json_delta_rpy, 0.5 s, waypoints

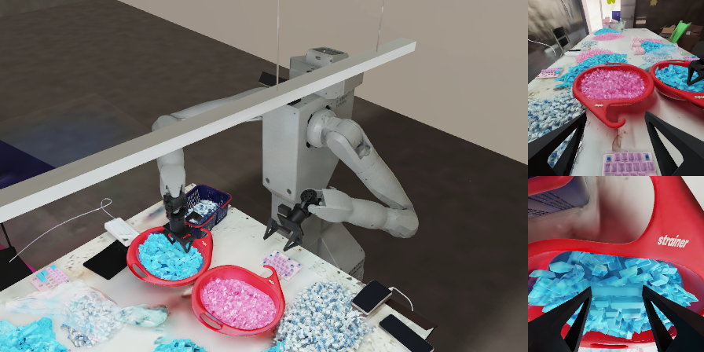R 623 -64 97, 1 0 -100, -3 100 0, 74. L 442 254 188, 93 1 -36, 0 -100 -3, 89. Base. Head 0 55. Camera 1412 1083 1344, -61 -56 -56, -67 74 0

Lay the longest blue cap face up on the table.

{"right": {"position": {"x": -2.1, "y": 3.5, "z": 48.6}, "rotation": {"roll": 0.0, "pitch": 0.1, "yaw": 0.2}, "grip": 0.73}, "left": {"position": {"x": 0.0, "y": 0.1, "z": 0.1}, "rotation": {"roll": 0.0, "pitch": 0.1, "yaw": 0.0}}, "base": {"forward": -0.1, "left": 0.0, "turn_left": 0.0}}
